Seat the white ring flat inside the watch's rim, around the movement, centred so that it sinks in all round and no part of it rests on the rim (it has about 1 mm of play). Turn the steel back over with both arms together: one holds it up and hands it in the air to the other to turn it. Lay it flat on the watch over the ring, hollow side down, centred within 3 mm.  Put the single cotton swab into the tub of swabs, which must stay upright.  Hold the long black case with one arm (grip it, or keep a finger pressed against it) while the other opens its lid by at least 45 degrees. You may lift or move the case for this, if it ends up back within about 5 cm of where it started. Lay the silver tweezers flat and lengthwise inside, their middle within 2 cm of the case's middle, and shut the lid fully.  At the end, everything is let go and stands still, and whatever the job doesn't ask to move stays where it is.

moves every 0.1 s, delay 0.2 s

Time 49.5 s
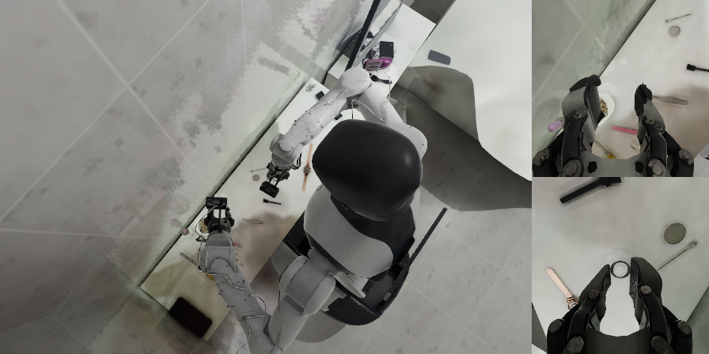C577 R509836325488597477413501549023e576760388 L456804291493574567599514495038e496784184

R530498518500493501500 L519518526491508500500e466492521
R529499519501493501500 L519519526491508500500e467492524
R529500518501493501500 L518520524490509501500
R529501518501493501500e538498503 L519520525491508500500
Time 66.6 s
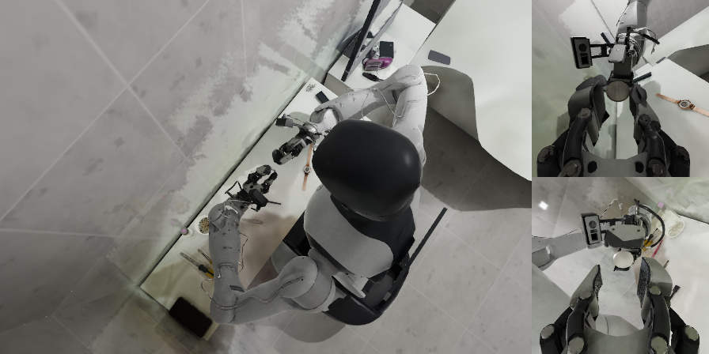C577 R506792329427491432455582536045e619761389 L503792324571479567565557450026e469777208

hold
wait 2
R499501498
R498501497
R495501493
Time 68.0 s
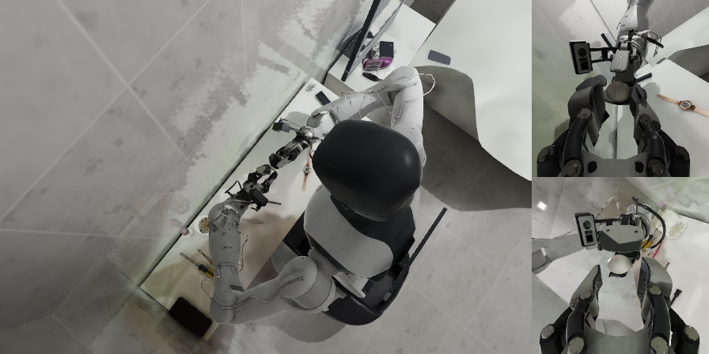C577 R503793325427491432456582536045e616764390 L503791324571479567564558450026e469777208

R497499494
R499499497
R500499498
hold
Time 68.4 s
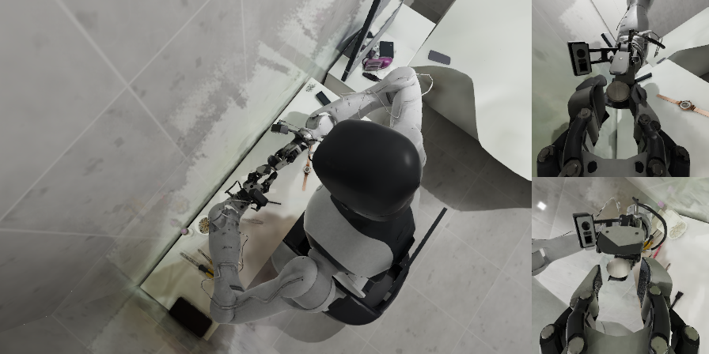C577 R502793323427491432456582536045e615764390 L503791324571479567564558450026e469777208

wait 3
R500499499499500500477
R500499500499500500477
R500500500500500500485
R500500500500500500495
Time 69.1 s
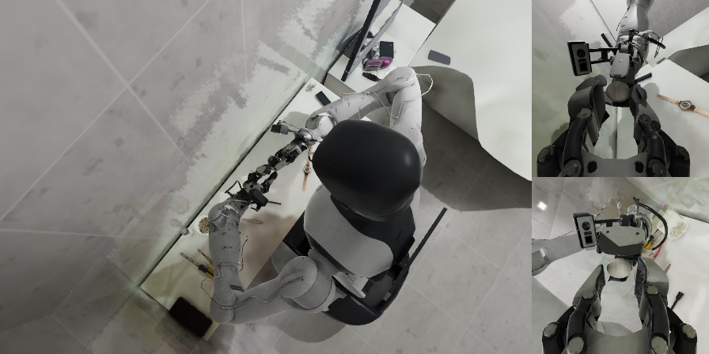C577 R502793323427490432456582536027e615765390 L503791324571479567564558450026e469777208

R500500500500500500495
R500500500500500500495
R500500500500500500505
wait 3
L500500500501501500514
L500500500501501500510
L500501500500500500506
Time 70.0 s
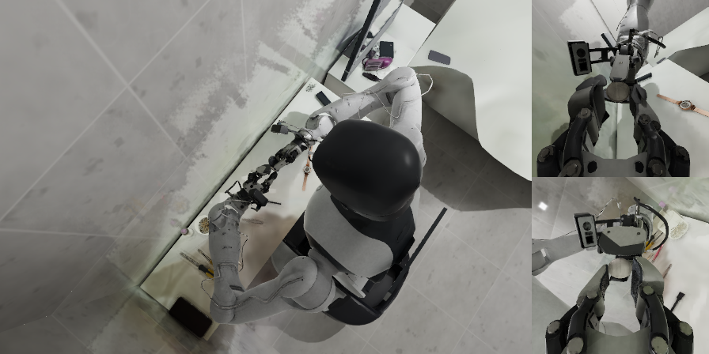C577 R502793323427490432456582536027e615765390 L503791324572478566564558450029e469777208

hold
hold
hold
hold
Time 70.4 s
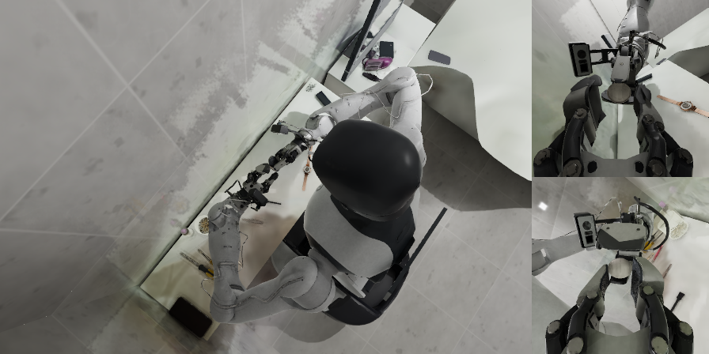C577 R502793323427490432456582536027e615764390 L503791324572478566564558450036e469776207

hold
R505501505501500499500 L494501492
R510502510502499499500 L488501484
R514505511509497498500 L486505486494498504500
R514509509515495496500 L488507491489497507500
R514507508518494496500 L493504496487498509500
R514507508518493497500 L495503500486498510500
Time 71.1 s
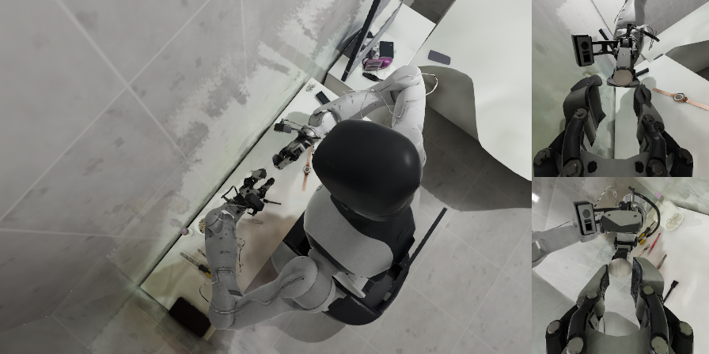C577 R507797326430502428458580543027e619761390 L498794319571487569563556446036e468773203

R514507508517493497500 L497503502486497510500
R514508508517494497500 L497503502486497510500
R514508508518494497500 L498504502486498510500
R513509508518493497500 L498504502486498510500
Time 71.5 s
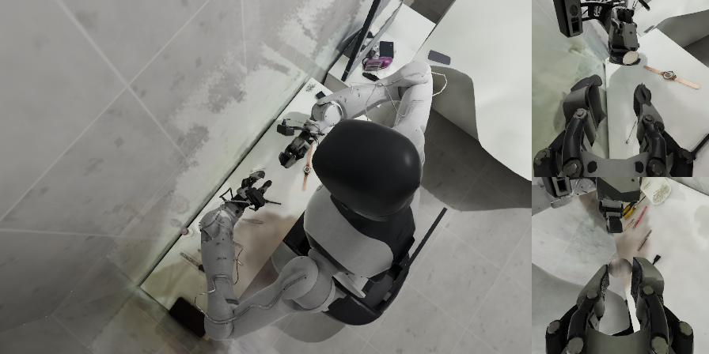C577 R514802328439524425458571557027e623756390 L497798319568513572558551436036e466766199

R513509508517493497500 L498505502486497510500
R513510508517494497500 L498504503486497510500
R514511508518494497500 L498505503486498510500
R514511508517493497500 L498505503486498510500
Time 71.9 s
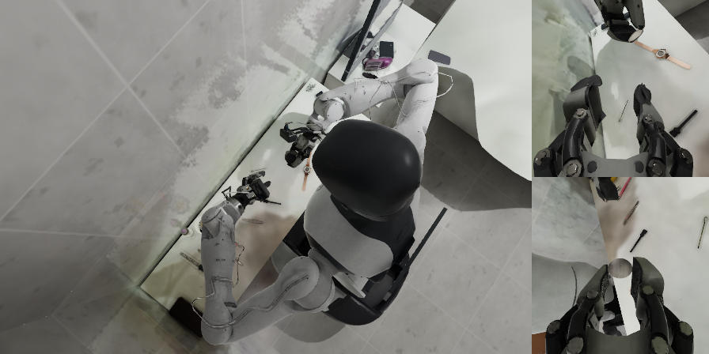C577 R521808330449546428456558568027e625752390 L496802319561538569555543428036e465762198

R513511508517493496500 L499505503486498510500
R513513508518493496500 L500506503486498510500
R513513507517493497500e500503499 L500507503485498510500
R513514506517493497500e499505499 L500507503485499510500e487488524
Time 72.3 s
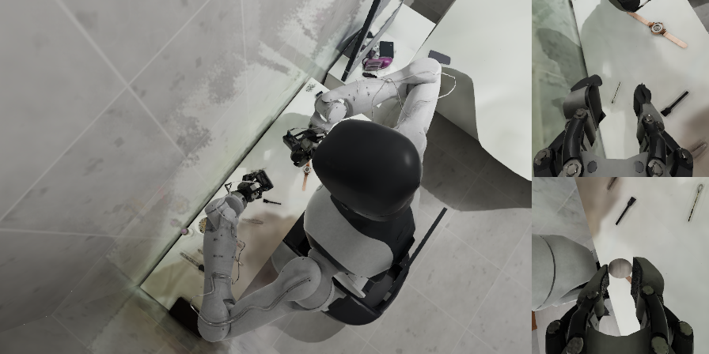C577 R528815333460567437453543577027e626751390 L494806320551561561553533422036e462760203

R515517504516493496500 L500508503486499510500e486486527
R517518503516493495500 L498509503486498511500
R517520503516493495500 L499509503485498510500
R517520503516492495500 L499509503485499510500
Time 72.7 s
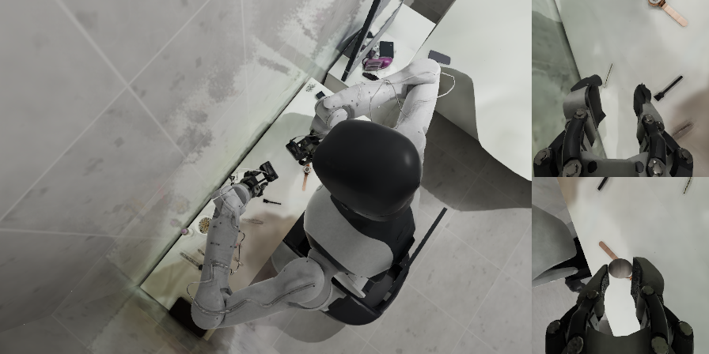C577 R534822337469583453447526581027e625753390 L493811320538580546552522418036e457757213

R516521503516492495500 L498510503485498510500
R516521503515493495500 L498510504485498510500
R511513499508496497500 L499506503492499506500
R510511499507496498500 L499503503495500504500
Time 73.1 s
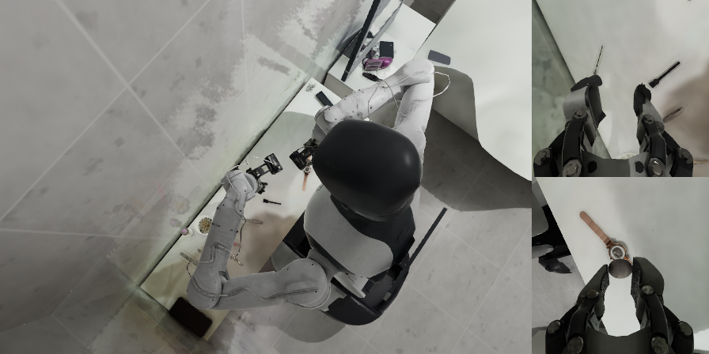C577 R540830340479594472440510580027e621754391 L492816320525593527553510416036e455754225

R510513502510496497500 L498504501494499504500
R512514499509496496500 L500503503495499504500
R508509498505496498500 L500502502497500503500
R506508498502498499500 Le498489507
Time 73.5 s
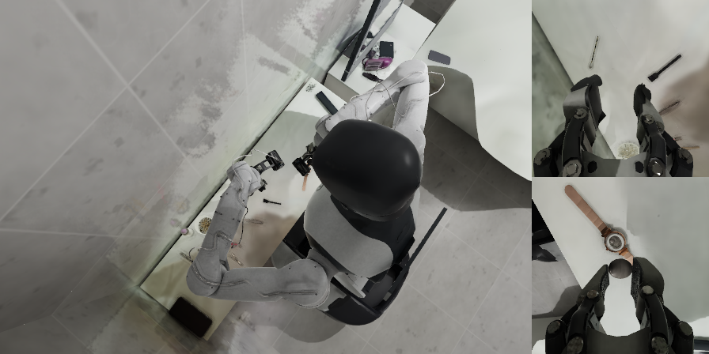C577 R543835341484597483437503578027e619756391 L491818321520596520554507416036e454752232

R504509500502499499500 Le497487504
R504509499502499498500
R503508500
R503507500501499499500
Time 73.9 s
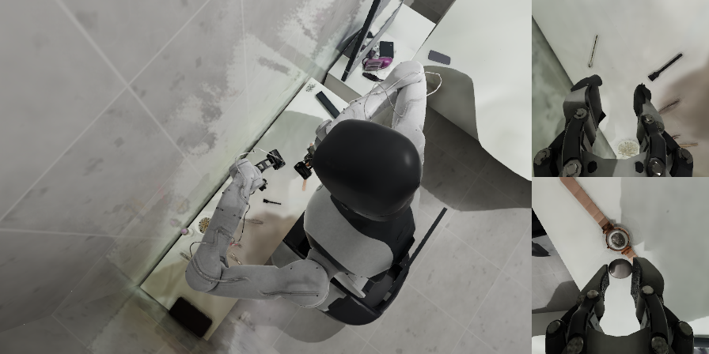C577 R545838341485598486435501576027e617758391 L491818321519596519554507416036e454750234

R503507500502499499500
R503507500
R502505500 Le499493502
R501502500 Le499493502
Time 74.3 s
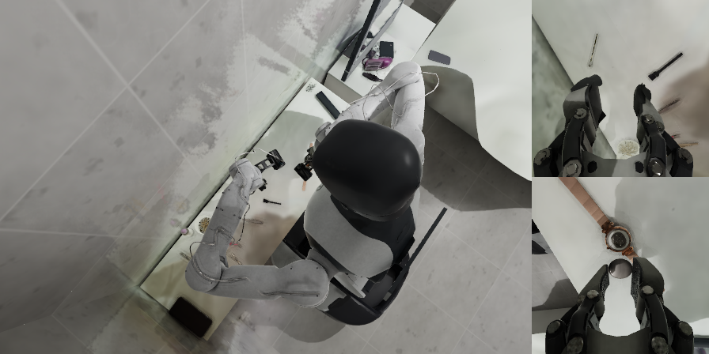C577 R545840341486598488434500575027e616759391 L491818321519596519554506416036e454749234

hold
hold
hold
R499501498
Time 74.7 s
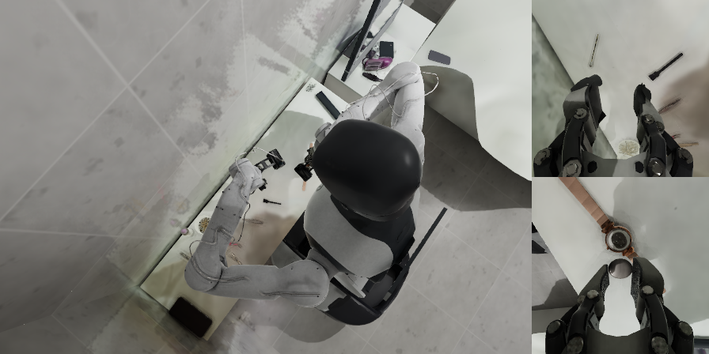C577 R545841341486598488434500575027e615759391 L491818321518596519553507416036e453748235

R497502496
R497502495
R497502496
R497502496
R497502496
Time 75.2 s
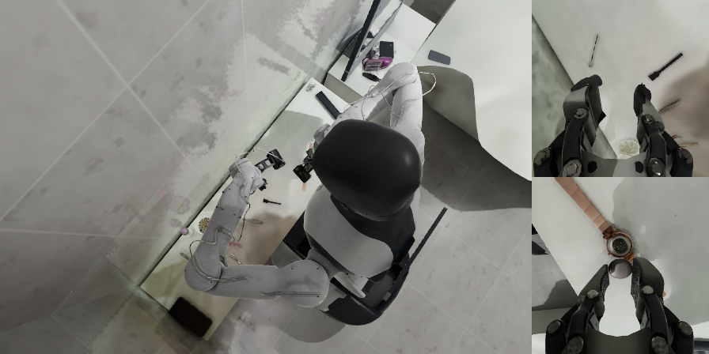C577 R544841339486598488434500575027e613761391 L491818321518596519554507416036e453748235

R496502496
R496502496
R497501496
R497501495
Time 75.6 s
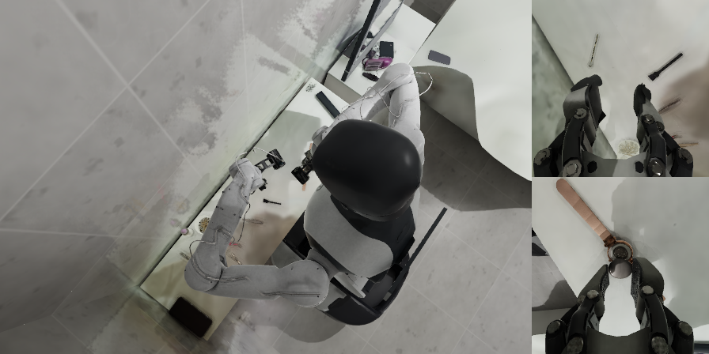C577 R542842338486598488434500575027e610762391 L491818321519596519554507416036e453748235

R496502495e489499502
R496502496e489498502
R494501500
R494503501
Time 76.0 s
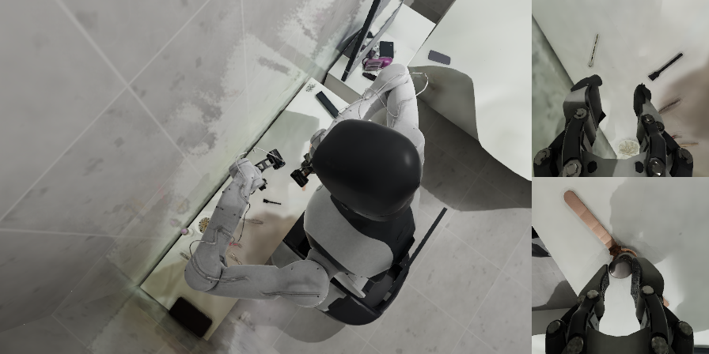C577 R542843335488598487434501575027e607763391 L491818321519596519554507416036e453748235

R496502502
R498501502
R498500502
R498499502
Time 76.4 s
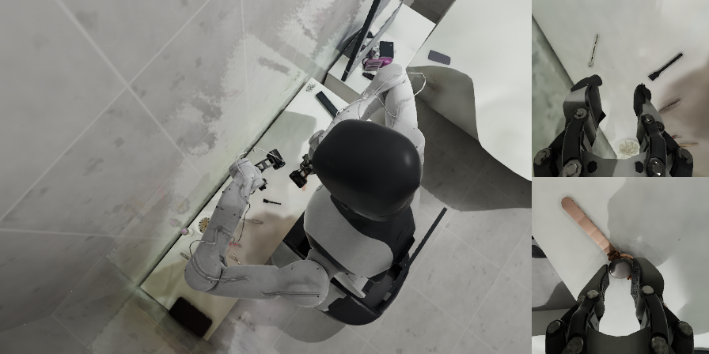C577 R541844335487598488434501575027e606763392 L491818321519596519554507416036e453748235

R498499501
R498499501
R499499501
hold
hold
hold
R499499502
R499499502
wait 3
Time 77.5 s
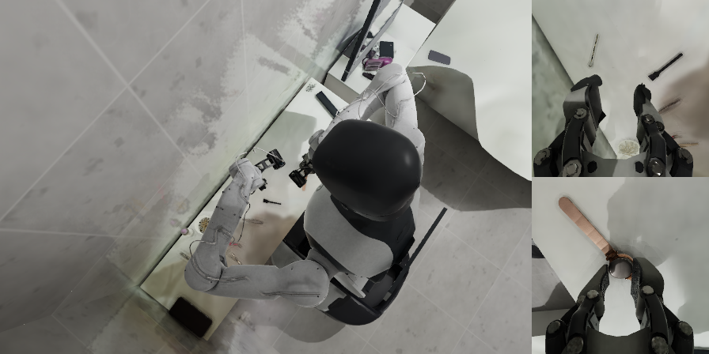C577 R540844335487598488434500575027e606763392 L491818321519596519554507416036e453748235

hold
R499500501
R498500501
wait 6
R500500500501500500514
hold
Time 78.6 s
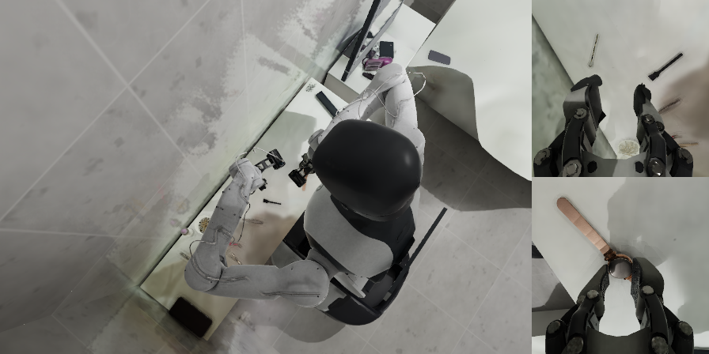C577 R540844336487598488434500575027e606763392 L491818321519596519554507416036e453748235

R500500500500500500496
R501500499500500500490
R501500500500500500493
hold
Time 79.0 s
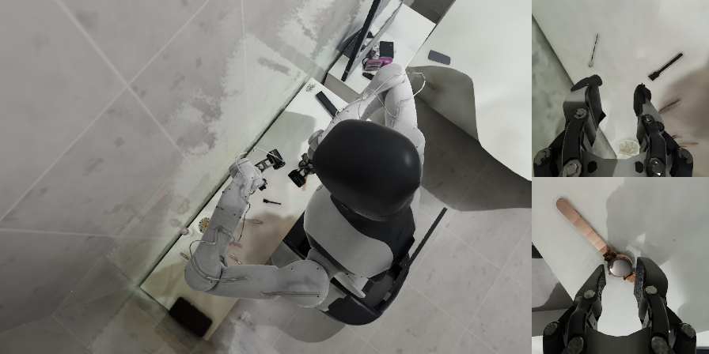C577 R540844335487598489434500575029e606763392 L491818321519596519554507416036e453748235

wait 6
R506497505500500500508
R510495509500500500508
R510495510500500500506
R508496507
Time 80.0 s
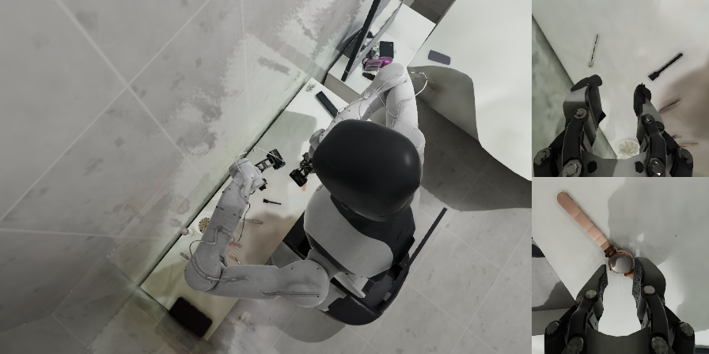C577 R542843337487598489434500575035e608761392 L491818321519596519554507416036e453748235

R507497506
R506497505
R505497505
R504498504
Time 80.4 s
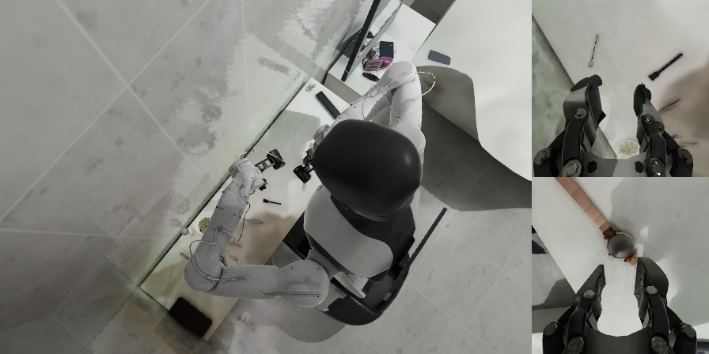C577 R545841340487598489434500575036e613759392 L491818321519596519554507416036e453748235

R504498504
R504497504
R502498502
hold
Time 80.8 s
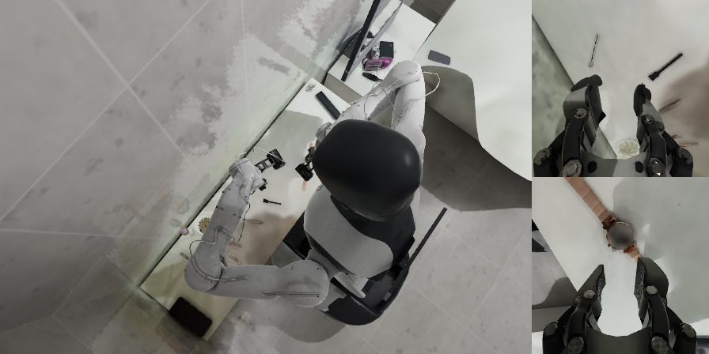C577 R547841342487598489434500575036e616758391 L491818321519596519554507416036e453748235

hold
hold
hold
R501496504500503500516 L500502504499503501485
R502492508500506500516 L500505508497505503485
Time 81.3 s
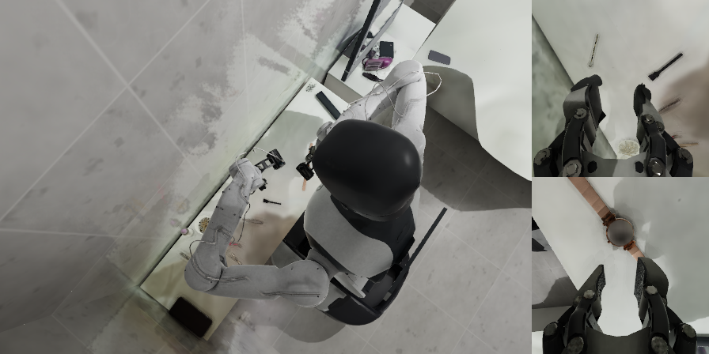C577 R547840342487598489434500575036e618757391 L491818321519596519554507416036e454748236

R504489519501512501510 L499511515496510506491
R506488526501517501500 L499515520495514508500
R508488530500520500500 L498520522494515509500
R508489530500520500500 L497522523494515509500e514494544
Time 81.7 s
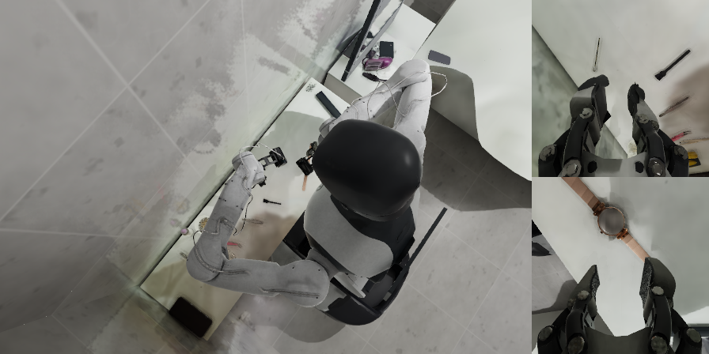C577 R549837348485598491447500585052e623754390 L491822326514598512541505409022e456748246

R507490531501520500500 L497525522494514509500e516495543
R508491530501519500500 L495526522494514510500
R507492531501519501500 L498529514496510506500
R508492532501520501500 L500531507498505502500
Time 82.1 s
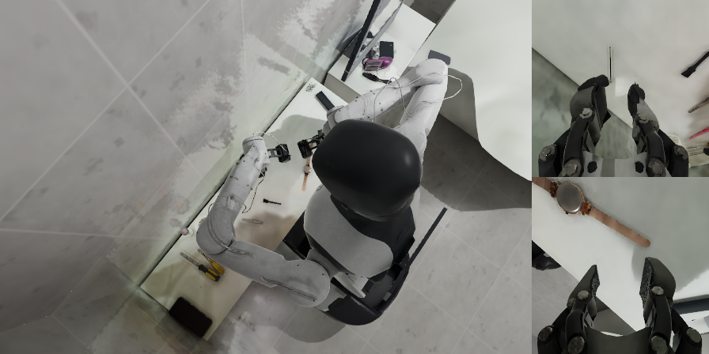C577 R553833359484599495472500596052e633749387 L490832335502600502520501402022e461748261

R508493531501520500500 L500521500e505501508
R508494531501520500500 L502508499e502488507
R508495531500520500500 L497499500
R509495532500520500500 L497500500
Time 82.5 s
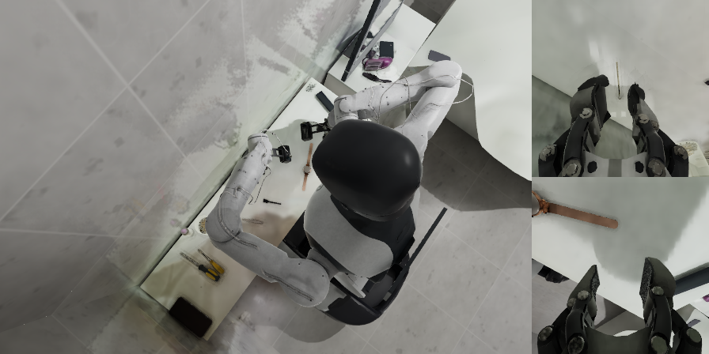C577 R556830370483598500500500600052e640745383 L491840337501600500516500401022e465751267

R508496532501519500500
R508497532501519500500 Le501485506
R508497531501520500500 Le501481507
R509498531501520500500 L497498500
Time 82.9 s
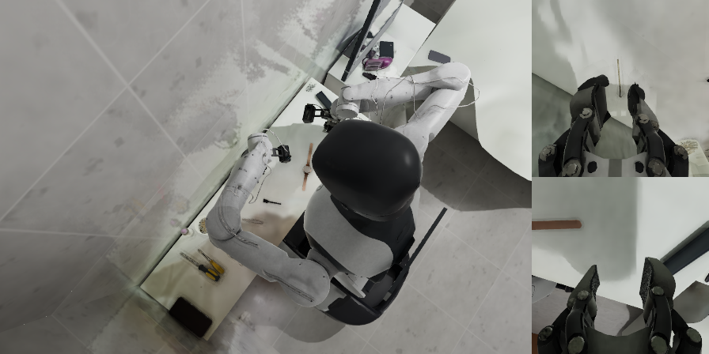C577 R560829382484599504527500596052e644743380 L491840337502600500516500401022e465748268

R509499531501520501500
R509500531501520500500
R509500531500520500500 Le503483507
R508500530500519500500 Le503481508
